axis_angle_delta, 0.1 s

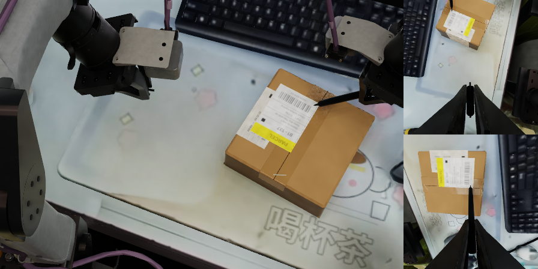R 356 -74 126, -7 23 -97, 99 -14 -10, 9. L 248 212 154, 8 -46 -88, -98 -20 2, 13. Camera -107 -2 881, 40 15 -91, 34 -94 0

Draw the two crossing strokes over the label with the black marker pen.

right position: 1.0 -2.0 -1.5; rotation: -0.81 0.32 -0.50 4.0; gripper: 0.0
left position: 0.0 0.0 0.0; gripper: 0.0
